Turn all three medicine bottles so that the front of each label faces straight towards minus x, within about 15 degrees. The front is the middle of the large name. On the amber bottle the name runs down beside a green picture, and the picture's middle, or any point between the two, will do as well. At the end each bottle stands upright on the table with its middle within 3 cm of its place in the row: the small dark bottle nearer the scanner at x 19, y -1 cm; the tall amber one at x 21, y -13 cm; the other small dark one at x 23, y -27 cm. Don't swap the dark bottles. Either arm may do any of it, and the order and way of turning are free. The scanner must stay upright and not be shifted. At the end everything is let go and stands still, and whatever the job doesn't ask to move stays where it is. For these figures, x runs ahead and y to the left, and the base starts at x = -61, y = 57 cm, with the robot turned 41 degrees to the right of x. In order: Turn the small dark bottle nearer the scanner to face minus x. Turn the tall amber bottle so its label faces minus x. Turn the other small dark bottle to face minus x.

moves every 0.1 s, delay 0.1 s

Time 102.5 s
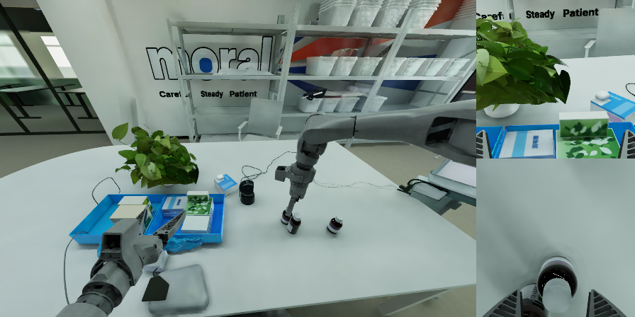C534 R560642355499600498547502588060e608533304 L439607329498533594600502502119e440560163 E500533

R498503504501500500460
R499502500500500500460
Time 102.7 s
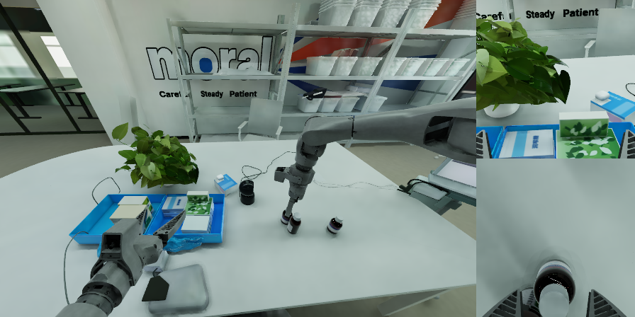C534 R560643357499600500547501588040e607533305 L439607329498533594600502502119e440560163 E500533

R499502499500500500475
R500502499500500500489
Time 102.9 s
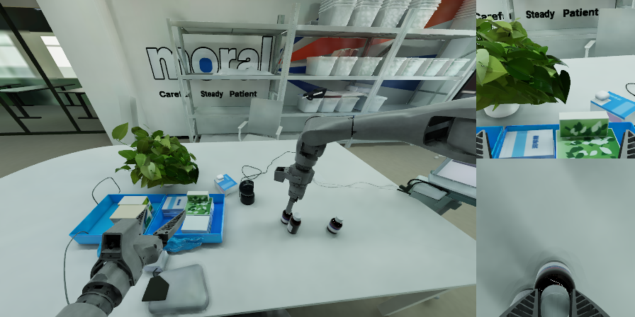C534 R560643357499600500547500588027e607533305 L439607329498533594600502502119e440560163 E500533

R499502498499500500489
R499502498499500500489
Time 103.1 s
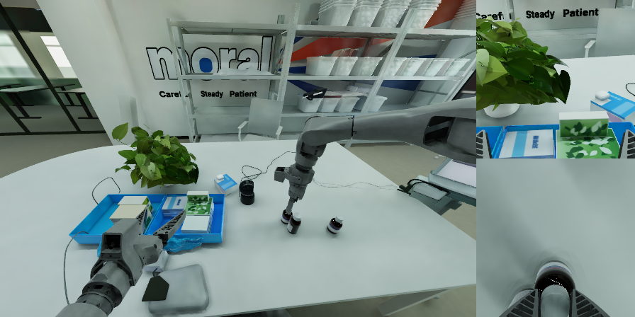C534 R560643357499600500547500588027e607533305 L439607329498533594600502502119e440560163 E500533

R500496498
R500490498
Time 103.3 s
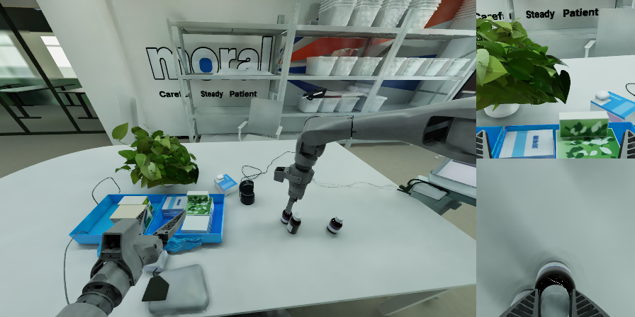C534 R559643357499600499547501588027e607533305 L439607329498533594600502502119e440560163 E500533

R501491499e500486501
R501495500e499488501
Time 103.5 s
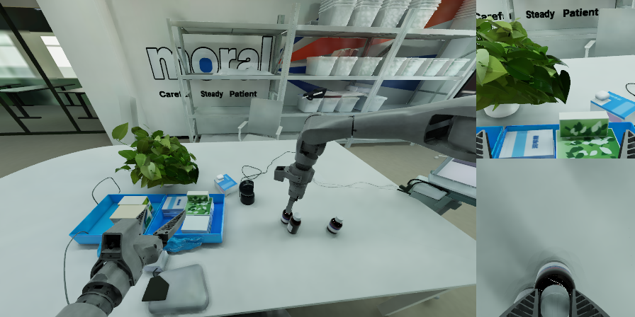C534 R560642355500600498547502588027e607531305 L439607329498533594600502502119e440560163 E500533

R499495506
R499497505
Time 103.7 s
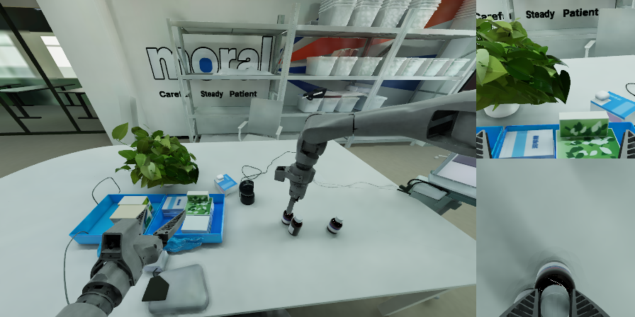C534 R560641356499600499547502588027e607529305 L439607329498533594600502502119e440560163 E500533

R500499502
R500499502
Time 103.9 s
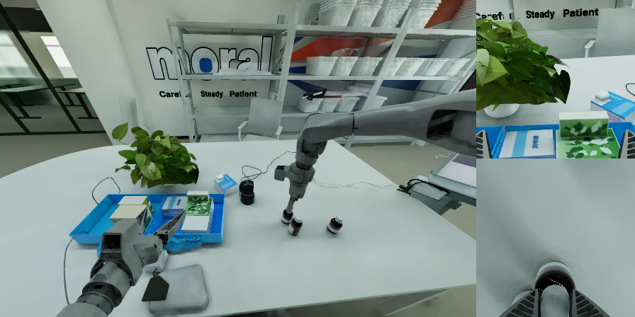C534 R560641356499600499547501588027e607529305 L439607329498533594600502502119e440560163 E500533

hold
hold
hold
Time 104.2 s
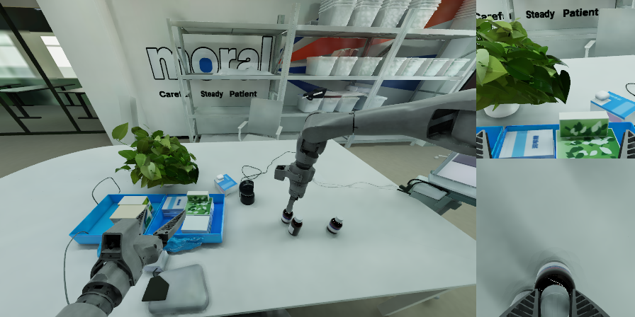C534 R560641356499600499547501588027e607529305 L439607329498533594600502502119e440560163 E500533

hold
R497500500500493500490
R495500500500485500490
R487497500500470500490
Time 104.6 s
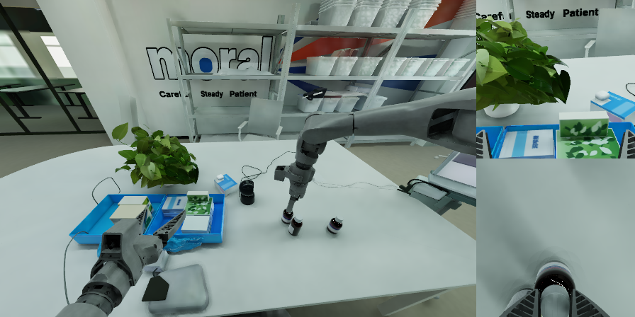C534 R560641356500600499541501591027e607528305 L439607329498533594600502502119e440560163 E500533

R482496501501458501490
R479494500500453501490
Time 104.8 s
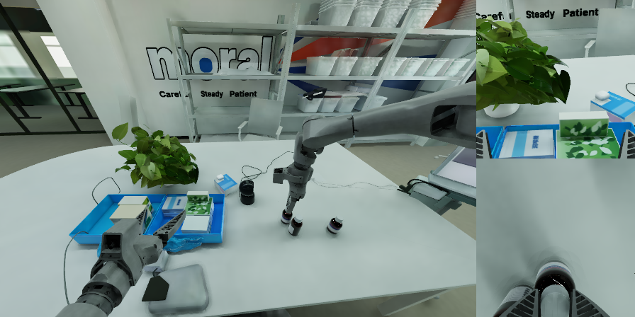C534 R558642356501600499518501598027e607524305 L439607329498533594600502502119e440560163 E500533

R481494499500453501490
R483495497500453501490
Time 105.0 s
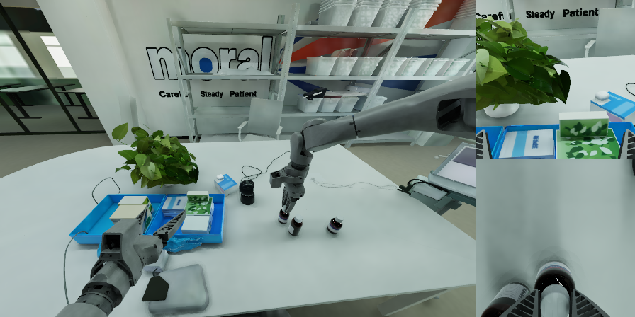C534 R554641356501600499475501597027e607519305 L439607329498533594600502502119e440560163 E500533

R485496495500453501490
R488498493500453500490e503502498
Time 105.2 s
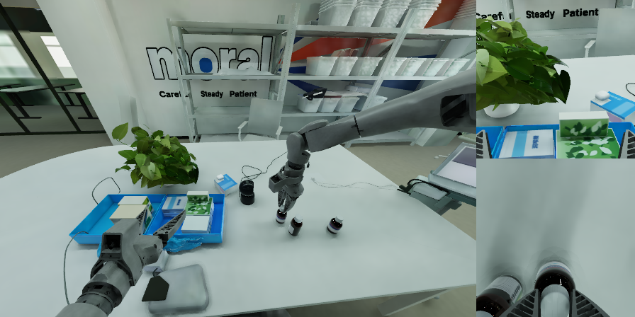C534 R552641356500600500451501587027e607518304 L439607329498533594600502502119e440560163 E500533

R492499492499454500490e502506499
R494504488498455500490
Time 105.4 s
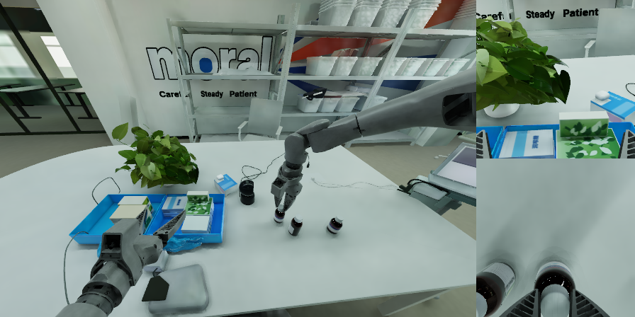C534 R550640355501600501425500566027e607517304 L439607329498533594600502502119e440560163 E500533

R496506488499455500490
R496506490499466500507
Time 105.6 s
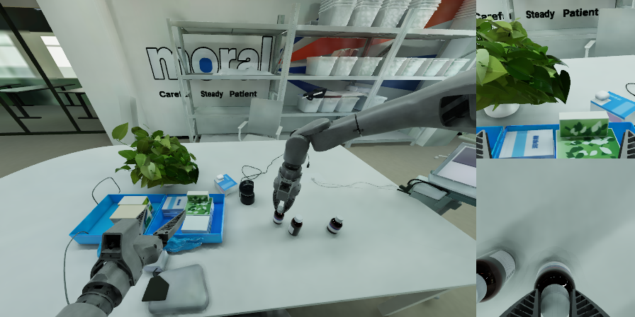C534 R549640354501600500407500538027e607518304 L439607329498533594600502502119e440560163 E500533

R498504491499478500500
R499506496499489500508e500509502
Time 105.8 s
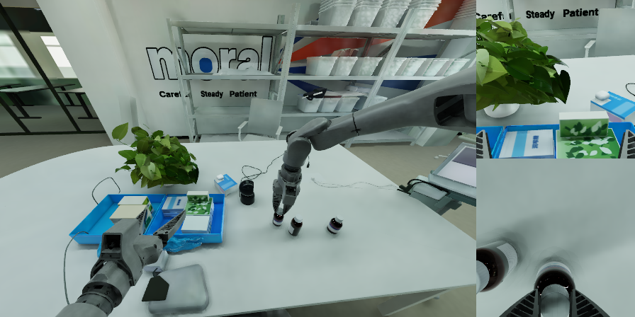C534 R548641352500600500401500513027e606518305 L439607329498533594600502502119e440560163 E500533

R499507498499497500500e501510501
R501507498500500499534
